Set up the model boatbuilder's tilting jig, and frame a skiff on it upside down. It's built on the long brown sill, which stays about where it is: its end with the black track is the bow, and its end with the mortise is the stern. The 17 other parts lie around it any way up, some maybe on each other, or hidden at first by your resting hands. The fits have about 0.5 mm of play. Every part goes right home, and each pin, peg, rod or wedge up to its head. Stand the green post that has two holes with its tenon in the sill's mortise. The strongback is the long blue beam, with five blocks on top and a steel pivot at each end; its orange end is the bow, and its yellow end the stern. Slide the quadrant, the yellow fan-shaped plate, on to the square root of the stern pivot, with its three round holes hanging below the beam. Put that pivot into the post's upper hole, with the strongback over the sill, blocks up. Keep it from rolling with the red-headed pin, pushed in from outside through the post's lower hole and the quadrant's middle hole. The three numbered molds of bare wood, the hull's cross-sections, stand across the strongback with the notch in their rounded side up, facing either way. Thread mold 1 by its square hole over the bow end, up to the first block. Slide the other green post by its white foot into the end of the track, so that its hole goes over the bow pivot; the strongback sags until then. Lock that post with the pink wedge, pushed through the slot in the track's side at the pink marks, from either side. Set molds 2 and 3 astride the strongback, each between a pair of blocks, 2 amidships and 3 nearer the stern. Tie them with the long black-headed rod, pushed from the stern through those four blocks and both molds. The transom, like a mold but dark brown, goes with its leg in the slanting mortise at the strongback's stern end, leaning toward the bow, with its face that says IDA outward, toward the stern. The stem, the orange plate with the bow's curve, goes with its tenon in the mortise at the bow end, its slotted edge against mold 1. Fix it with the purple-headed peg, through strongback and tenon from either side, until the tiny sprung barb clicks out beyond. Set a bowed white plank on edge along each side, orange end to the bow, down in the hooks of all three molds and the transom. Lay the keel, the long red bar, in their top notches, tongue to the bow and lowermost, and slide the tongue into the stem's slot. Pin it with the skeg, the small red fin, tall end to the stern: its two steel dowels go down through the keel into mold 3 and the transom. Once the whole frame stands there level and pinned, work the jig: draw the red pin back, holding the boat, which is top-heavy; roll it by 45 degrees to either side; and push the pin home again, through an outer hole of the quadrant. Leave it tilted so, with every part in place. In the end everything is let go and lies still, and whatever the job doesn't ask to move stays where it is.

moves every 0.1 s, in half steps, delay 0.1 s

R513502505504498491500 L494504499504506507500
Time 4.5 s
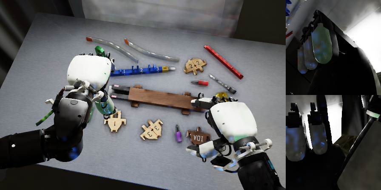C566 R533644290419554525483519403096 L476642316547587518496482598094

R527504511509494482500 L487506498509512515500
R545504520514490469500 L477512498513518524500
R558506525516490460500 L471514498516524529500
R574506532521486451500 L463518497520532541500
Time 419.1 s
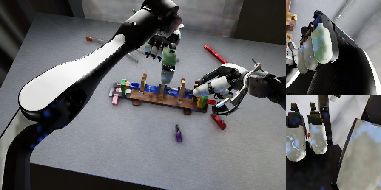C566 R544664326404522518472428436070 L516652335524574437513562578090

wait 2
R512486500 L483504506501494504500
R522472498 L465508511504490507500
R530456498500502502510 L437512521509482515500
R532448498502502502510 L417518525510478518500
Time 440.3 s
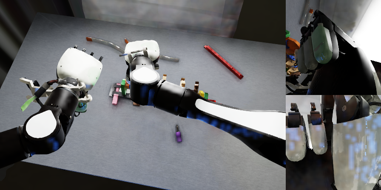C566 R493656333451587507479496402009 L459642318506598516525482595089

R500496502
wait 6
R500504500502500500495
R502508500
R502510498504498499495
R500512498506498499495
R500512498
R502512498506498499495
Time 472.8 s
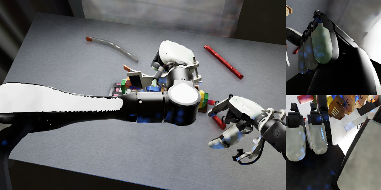C566 R546665291408539502479456413089 L519649319516599502512496599003

R440512467470516533500 L504554471496510493500
R448508474475514527500 L498552492497504496500
R454508476478512523500 L496542499
R465506480483510518500 L498524500
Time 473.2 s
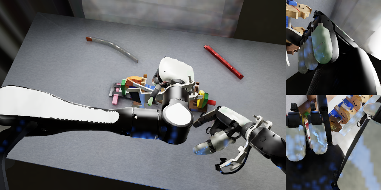C566 R538666287403524506480440423089 L519656316519598500514497599003

R472506483486506513500 L500512500
R484504489493502507500 L502504500
R493502495
R498502498
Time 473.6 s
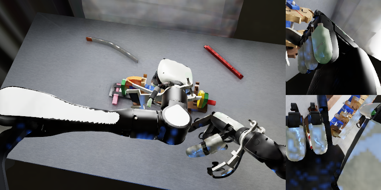C566 R534667285402517508482434427089 L519658317519598500514497599003

hold
hold
hold
hold
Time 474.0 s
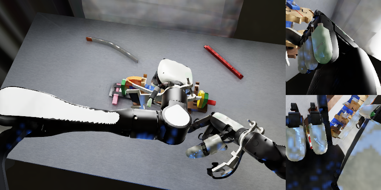C566 R534667285402518508482434427089 L519658317518598500514497599003

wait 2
L502508500500502500500
L504516499
L502516500
L500510500
L500506500
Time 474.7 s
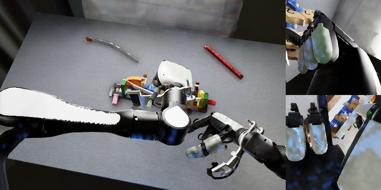C566 R534667285402518508482434427089 L519660317519598500515497599003

L500504500
L500506500
L502508500
L500510500
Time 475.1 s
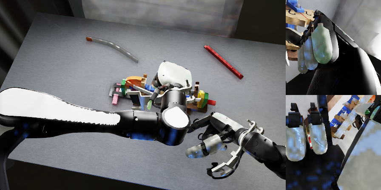C566 R534667285402518508482434427089 L519662317519598500515497599003

L500512500
L498508500
hold
hold
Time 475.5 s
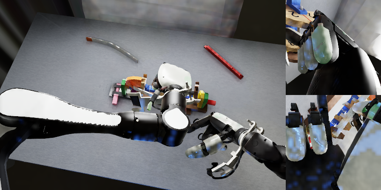C566 R534667285402518508482434427089 L519663317519598500515497599003

hold
L500504502
L500506502498500500500
L500508500
L500508500
L498508500
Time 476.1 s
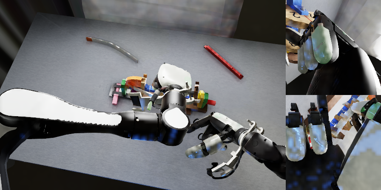C566 R534667285402518508482434427089 L520664317519598499515498599003

L498506502
L498506500
L498506500
L498506500
L498506500
L498506500
L498504500
L498504500
L498504500
L498504500
L498504500
L498504500
L498504500498498500515
L498504500498498500515
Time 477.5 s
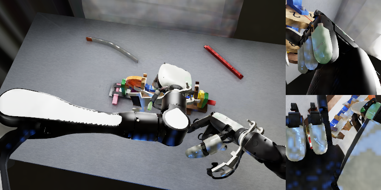C566 R534667285402518508482434427089 L520664317518598500515498599003

L498504500498500500510
L500496500500500500507
L504494499502500500506
L504494499502500500505
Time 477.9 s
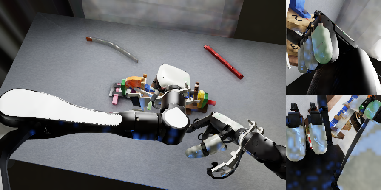C566 R534667285402518508482434427089 L519665317518598499514499599009

L502496500
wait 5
L500482500
L498466500
L499442515507508496505
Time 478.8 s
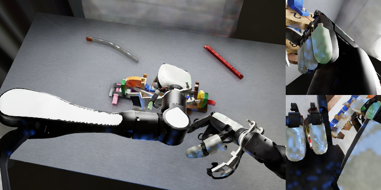C566 R534667285402518508482434427089 L520661317518598499516498599010

L496430529513514493505
L475440566518518490507
L456456595522522489506
L429488614521520492507
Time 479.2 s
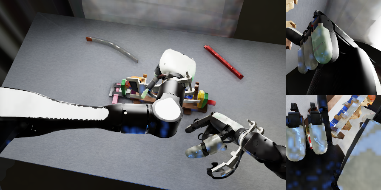C566 R534667285402518508482434427089 L520650326525597507530486594012

L415512623518516496506
L404534621511514502507
L403542617507514505507
L402544611504514507508
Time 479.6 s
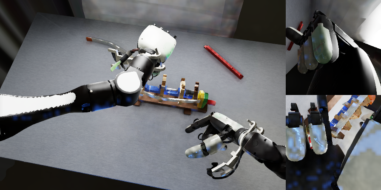C566 R534667285402518508482434427089 L504654350529595512543476587016

L401548608502514512507
L400552604497510517508
L398554602495510524507
L410558589489506527506
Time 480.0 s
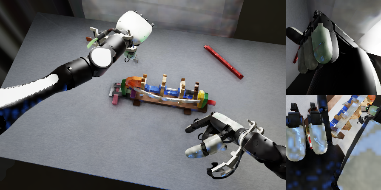C566 R534667285402518508482434427089 L486663370521598508552482584019

L416564578487504535505
L446564554486500529500
L470562535486498521500
L493552514490500512500
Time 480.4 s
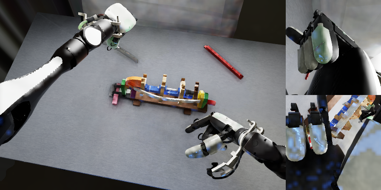C566 R534667285402518508482434427089 L475672380503600501553497585019

L504542501495502505500
L505532495
L501528496
L497520496
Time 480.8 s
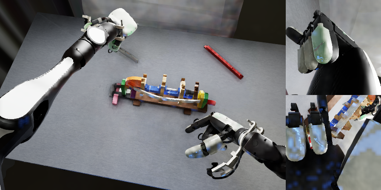C566 R534667285402518508482434427089 L476678380501600500554500584019

L497516496
L498512498
L498508498
L498504498
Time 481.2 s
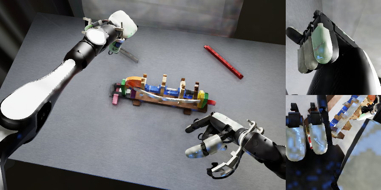C566 R534667285402518508482434427089 L476680380501600499554500584019

L498504498
L498504498
L498504498
hold
hold
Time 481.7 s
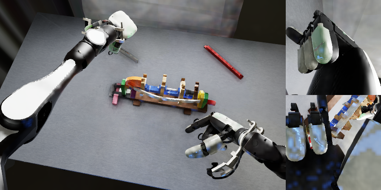C566 R534667285402518508482434427089 L475680380501600499554500584019

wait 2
L500510500
L500520500502500498500
L502526498
L505526495
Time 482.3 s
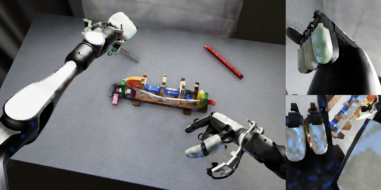C566 R534667285402518508482434427089 L475684380501600500554499584019

L504520497
L504514497
L502508498
L500506500
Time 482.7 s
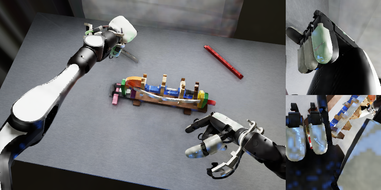C566 R534667285402518508482434427089 L475686380502600500554499584019

L500504500500500500479
L500502500500500500479
L500500500500500500489
hold
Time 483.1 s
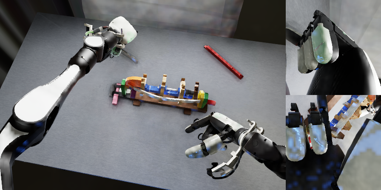C566 R534667285402518508482434427089 L475687380502600500554499584003

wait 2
L498496500
L498492500
L498484502
L500476502
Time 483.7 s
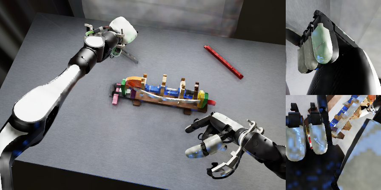C566 R534667285402518508482434427089 L476686379502600499555500584003

L497468505
L495464505
L493470505
L493478505
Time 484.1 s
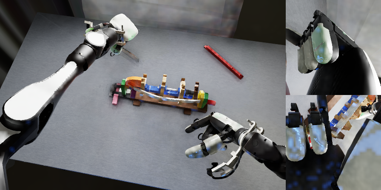C566 R534667285402518508482434427089 L476682379502600499555500584003

L495488503
L496492503
L498494502
L499494504
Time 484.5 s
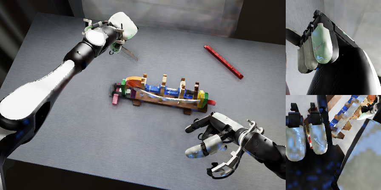C566 R534667285402518508482434427089 L476681379501600499555500583003

L499494504
L498496502
hold
hold
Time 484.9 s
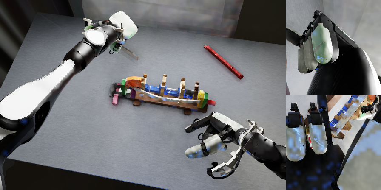C566 R534667285402518508482434427089 L476680380502600499555500584003

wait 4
R500486510500494502500
R500472520503488505500
R502450542509482513500 L511496496502498498500
R504440552511476516500 L520492490503498495500
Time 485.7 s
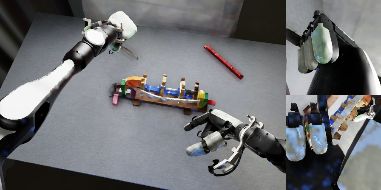C566 R534663287401517497491435425089 L476680380502600500554499584003

R507424574516476531500 L538482478506498491500
R509416586516474540500 L553478467508496488500
R519430596519472535500 L571464449510492488500
R529452596524472528500 L581456437512490489500
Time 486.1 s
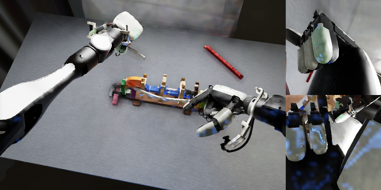C566 R536649302403498478520446418089 L485675374508600505549492587003

R532484600522474506500 L593446422506488491500
R533510602520476488500 L597444413503484495500
R530532590519478464500 L598440409499482496500
R529544576518478447500 L596440407498484498500
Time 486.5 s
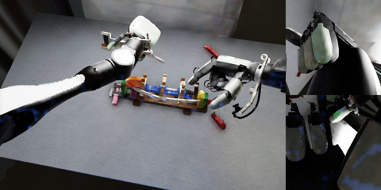C566 R544651321410514460530455416089 L502663358509599511536487592003

R531536555519476443500 L594442408494486499500
R531524541519476443500 L590446409494486501500
R532510526516474448500 L579458417494486501500
R531502520515474452500 L572468422493488504500
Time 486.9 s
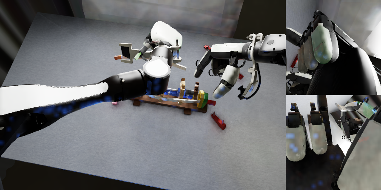C566 R551656328430551449527454416089 L516653343506600507525491596003

R527498515513478461500 L559490437493490504500
R522496510510480467500 L547508452493490504500
R517496505507484476500 L529526472496496503500
R511496504506488480500 L515532491
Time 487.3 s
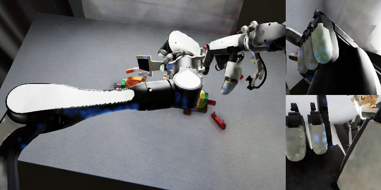C566 R556656330449567446527453416089 L523655335505600504521495598003

R505498503504494489500 L505524497
L498512500
L500504500
hold
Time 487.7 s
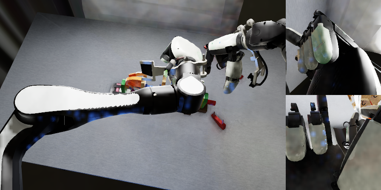C566 R556656330452569446527453416089 L523657335504600504520495598003

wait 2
L502506500
L500510500500498502500
L498514502
L500516500501498504500
L502510500
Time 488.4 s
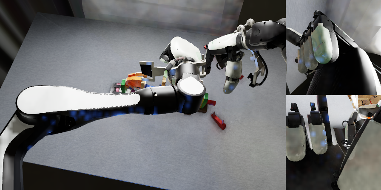C566 R556656330452569446528453416089 L523659336503600505519495598003

L502506498
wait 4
L500504498
L502504498
L502506498
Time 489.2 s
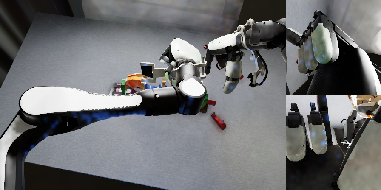C566 R556656330452569446528453416089 L523660335502600505519495598003

L502506500
L502506500
L502506500
L502508500
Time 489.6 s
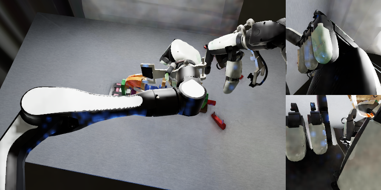C566 R556656330452569446528453416089 L523661335502600505519495598003

L502510500
L502512500
L502510500
L502506498
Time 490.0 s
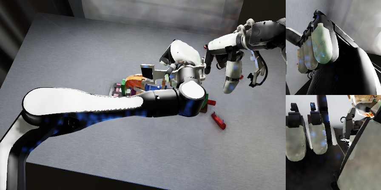C566 R556656330452569446528453416089 L523662336502600506519494598003

L502504498
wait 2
L502504500
L502508500
L502510498
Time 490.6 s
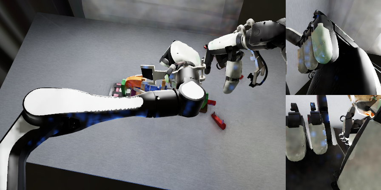C566 R556656330452569446528453416089 L523663336502600505519494598003

L502510500
L502506500
L502504498
L502502498
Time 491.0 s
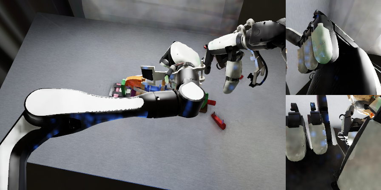C566 R556656330452569446528453416089 L523663336502600506519494598003

L502502498
L502504498
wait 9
L500500498498502500515
L500500498498502500515
L500500498498502500510
L498498502502500500507
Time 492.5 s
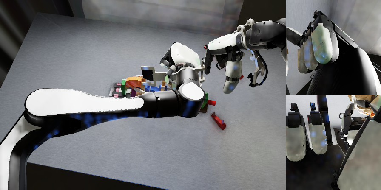C566 R556656330452569446528453416089 L523664335502600504519495598008

L498496502502500500506
L498498502500500500505
hold
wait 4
R512508508507506505496 L498480502
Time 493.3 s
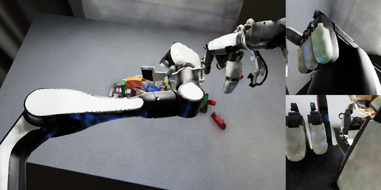C566 R556656330452569446528453416089 L523664335502600504519495598010

R526516517514512507500 L498462500
R546528527523522512489 L493434497504500497512
R560534533529530513490 L485416497503502495511
R571538541535542511479 L451410489505504495527
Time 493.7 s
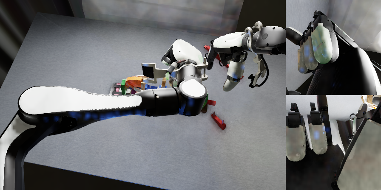C566 R563660338440573468517473405079 L523652333504600504523495597017

R572538545538548509483 L421410483507504495525
R570538543533554504477 L385436478505502497538
R565534538529558500484 L365458476505502497530
R556532536519562492477 L350482475506500499539
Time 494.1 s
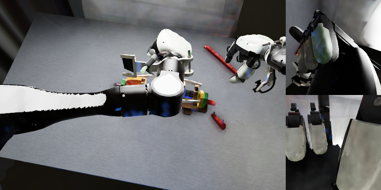C566 R578666347436576510482497402052 L504642328507600507527492596049

R545530530511566494484 L348492473506498499531
R536528525500566488484 L354498476508496500537
R525526524492566489491 L360504475508494500529
R510524520488560492495 L375506476508494500521
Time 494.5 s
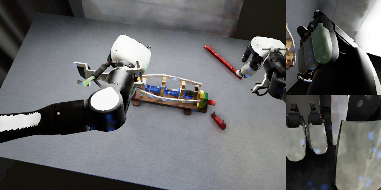C566 R586671351452581533445502416035 L482641323507599511527488595080

R504522518488554492500 L385504478507494503513
R500530512491540494500 L403502483507494503508
R498540509491526494500 L415502484506494501506
R495542507495514495500 L434502487505496503505
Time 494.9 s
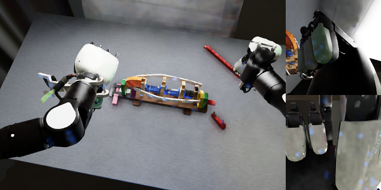C566 R586677355467586539424500435034 L464642319508599515525484595088

R493542505498506498500 L445500491503496504505
R498528500 L469498496
R504512499 L485498499
R504504499 L494498501
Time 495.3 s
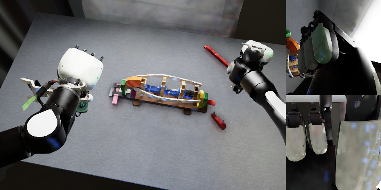C566 R585681355467586539423499436034 L459642318507599516524483596088

R506502499
R504502499
R505502497
R504502497
